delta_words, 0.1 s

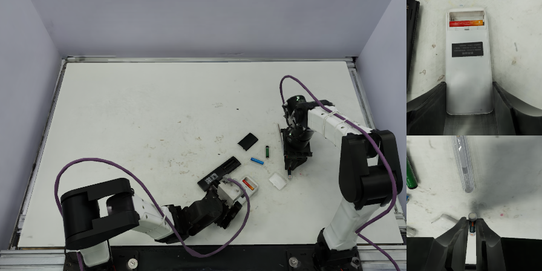R 271 917 444, -2 100 3, 100 2 -6, 8. L 76 928 323, 66 47 59, 66 0 -75, 54. Camera 947, 0 86 51, 100 0 0

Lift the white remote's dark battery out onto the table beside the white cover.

R right 3 down 2 tipright 1 close 8 L left 17 down 23 near 8 tipnear 2 cw 1 tipleft 5 close 33
